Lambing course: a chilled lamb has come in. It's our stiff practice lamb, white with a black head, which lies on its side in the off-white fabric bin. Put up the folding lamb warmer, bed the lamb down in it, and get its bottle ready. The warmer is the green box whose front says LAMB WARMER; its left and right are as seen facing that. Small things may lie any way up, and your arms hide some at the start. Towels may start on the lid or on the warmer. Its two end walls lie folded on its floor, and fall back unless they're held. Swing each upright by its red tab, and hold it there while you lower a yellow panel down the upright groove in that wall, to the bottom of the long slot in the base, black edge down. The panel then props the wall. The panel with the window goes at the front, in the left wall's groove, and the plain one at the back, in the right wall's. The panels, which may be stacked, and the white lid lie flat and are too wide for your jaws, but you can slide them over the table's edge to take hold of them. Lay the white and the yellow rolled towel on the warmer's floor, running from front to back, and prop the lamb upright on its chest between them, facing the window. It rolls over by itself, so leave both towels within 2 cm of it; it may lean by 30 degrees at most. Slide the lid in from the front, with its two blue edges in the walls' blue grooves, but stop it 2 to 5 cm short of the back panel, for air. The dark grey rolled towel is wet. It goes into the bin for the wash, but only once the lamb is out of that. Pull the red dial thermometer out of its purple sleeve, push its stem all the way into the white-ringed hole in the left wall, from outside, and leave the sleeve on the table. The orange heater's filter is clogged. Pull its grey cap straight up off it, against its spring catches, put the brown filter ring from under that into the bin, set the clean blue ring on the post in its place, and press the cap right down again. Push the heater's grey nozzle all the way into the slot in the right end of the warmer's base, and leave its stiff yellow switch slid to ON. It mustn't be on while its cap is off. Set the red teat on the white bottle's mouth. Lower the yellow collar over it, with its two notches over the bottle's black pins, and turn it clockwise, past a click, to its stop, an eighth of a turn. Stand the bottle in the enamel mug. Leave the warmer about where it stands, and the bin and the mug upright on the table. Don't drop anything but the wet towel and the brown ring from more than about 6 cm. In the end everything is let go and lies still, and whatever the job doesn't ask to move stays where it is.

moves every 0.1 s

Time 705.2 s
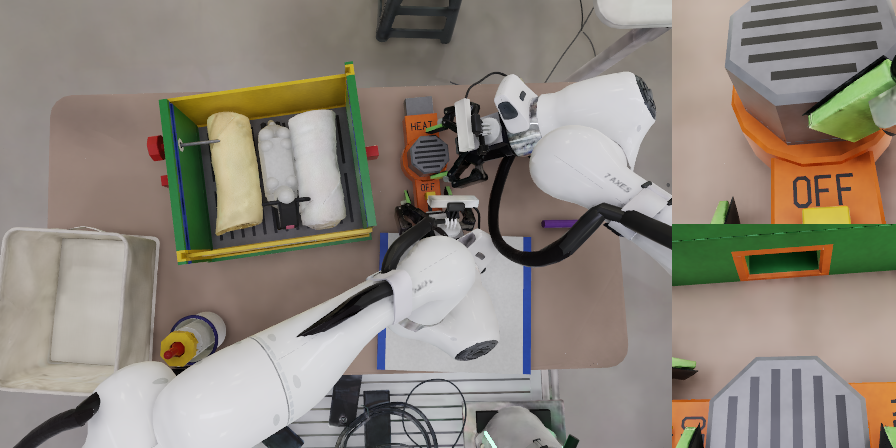C587 R540699292431572493491500600085e629609193 L543708278492561579600501509078e446620186

R498503501500499501460 L502502504501500500460
R502498501500500500460 L502498498501500500460
R500498501500500500460 L500498500500499500460
R499500500500500500460 L499500501500499500460
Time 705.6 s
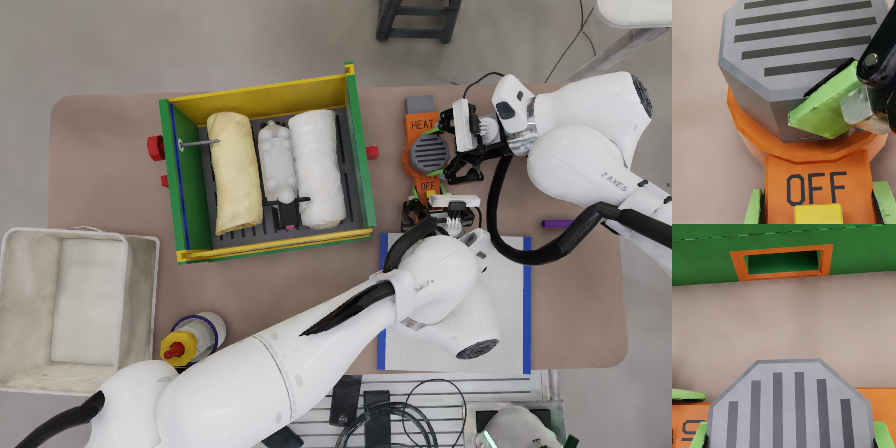C587 R540699292431572493490500600075e629609194 L544708278492560579600501509051e446621186

R500500500500500500460 L499501501500500500460
L499501501500500500460
L499501501500500500460
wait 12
R500496500
R500492500
